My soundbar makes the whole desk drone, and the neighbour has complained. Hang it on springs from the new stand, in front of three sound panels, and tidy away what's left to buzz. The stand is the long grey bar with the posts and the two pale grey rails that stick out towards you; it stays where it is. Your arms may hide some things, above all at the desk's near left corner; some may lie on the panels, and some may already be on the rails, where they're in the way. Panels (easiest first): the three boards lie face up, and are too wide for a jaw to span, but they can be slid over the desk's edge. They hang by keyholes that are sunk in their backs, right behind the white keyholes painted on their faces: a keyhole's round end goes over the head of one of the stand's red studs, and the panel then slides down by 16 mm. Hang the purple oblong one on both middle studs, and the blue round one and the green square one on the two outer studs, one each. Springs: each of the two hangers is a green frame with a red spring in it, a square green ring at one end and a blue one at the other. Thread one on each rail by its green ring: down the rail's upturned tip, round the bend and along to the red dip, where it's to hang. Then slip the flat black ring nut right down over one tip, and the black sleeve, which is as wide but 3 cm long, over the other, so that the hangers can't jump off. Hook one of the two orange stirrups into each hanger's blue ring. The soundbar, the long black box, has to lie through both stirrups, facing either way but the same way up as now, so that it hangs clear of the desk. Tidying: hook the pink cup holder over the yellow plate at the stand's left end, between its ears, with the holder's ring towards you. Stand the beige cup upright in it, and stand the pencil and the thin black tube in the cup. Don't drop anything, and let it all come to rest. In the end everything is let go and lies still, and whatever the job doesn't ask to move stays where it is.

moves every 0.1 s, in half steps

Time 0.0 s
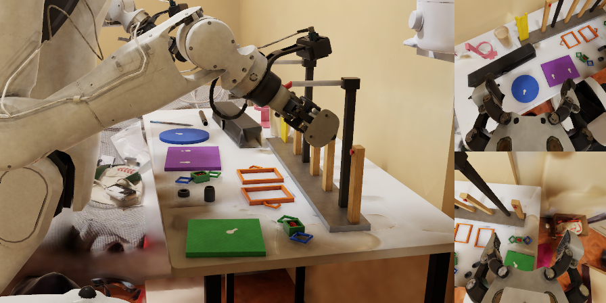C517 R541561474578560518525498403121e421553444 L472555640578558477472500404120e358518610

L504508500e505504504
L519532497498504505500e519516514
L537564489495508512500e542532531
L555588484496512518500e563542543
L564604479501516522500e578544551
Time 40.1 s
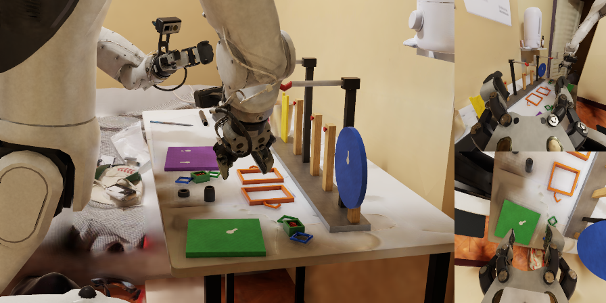C517 R505583485492586550591486538063e481460426 L481542605567465435430499428099e379513637

R448540551497498506500
R463524532498498505500e514524508
R468528533495500507500
R475534541490504508500
R470536544491502509500
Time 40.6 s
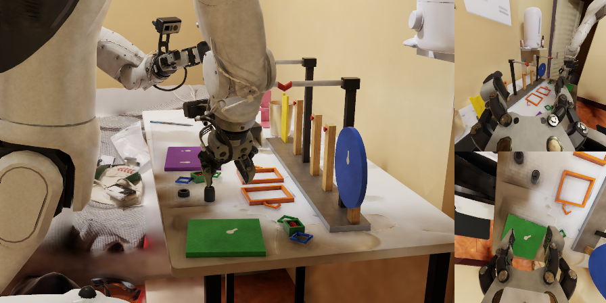C517 R498591495489588546593492537063e486465432 L481542605567465435430499428099e379513637

R475530534495500507500
R483518519
R488514516496502505500
R489516517493504504500
R488516520495502503500
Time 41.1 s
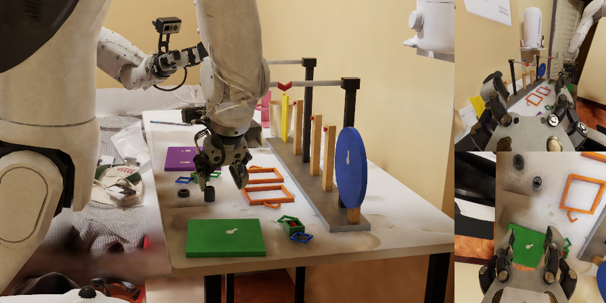C517 R495595501488590542594496535063e490469438 L481542605567465435430499428099e379513637

R488512516e506518506
R491512512497500504500e504516503
R490510510496502505500
R490510510
R491510512497500504500
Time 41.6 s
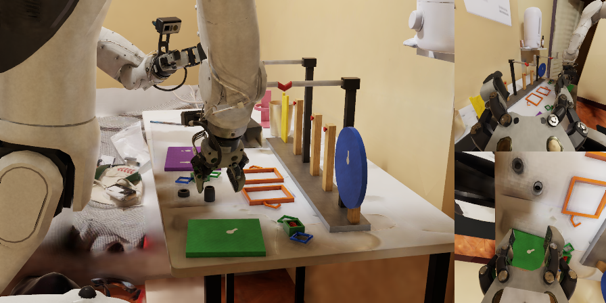C517 R494598504487591540594499533063e491472440 L481542605567465435430499428099e379513637

R493508508
R493504504
R494502501
R496502500
R496502500
R495502498
R493502499
R493502499
R493500499
R494500501
R494500501
R493502499
R493502499
R493500499
R494530497
R493560495
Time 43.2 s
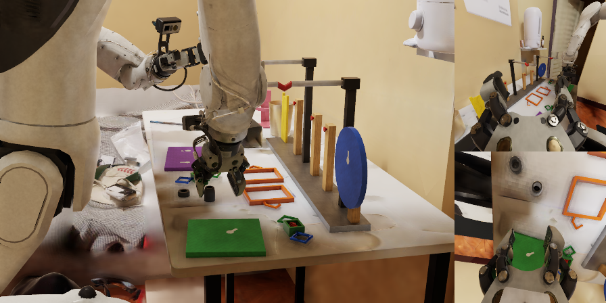C517 R494602504487591540594499533063e492474441 L481542605567465435430499428099e379513637

R491550496
R490540494
R495540496
R496530484
R497514474e494514481
